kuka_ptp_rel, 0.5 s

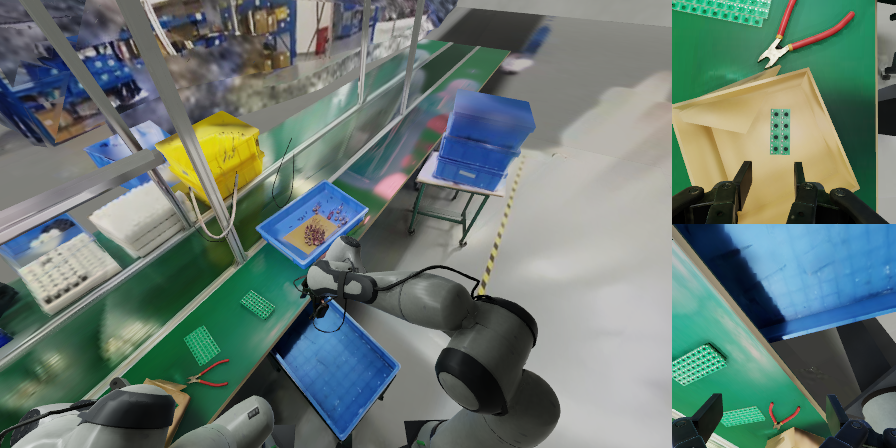R joints 22 8 18 -122 35 132 80, 401 135 381, -20 43 -88, -91 -42 0, 88. L joints 36 -14 47 -159 -1 144 117, 100 652 272, 17 -13 -98, -57 -82 1, 40. Camera -50 46 1326, 68 -2 -73, -3 -100 1

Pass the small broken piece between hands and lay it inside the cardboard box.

L: PTP_REL {A1 1.89, A2 -1.45, A3 -2.31, A4 0.66, A5 0.35, A6 -2.53, A7 -0.76}
L: GRIP(87.8)
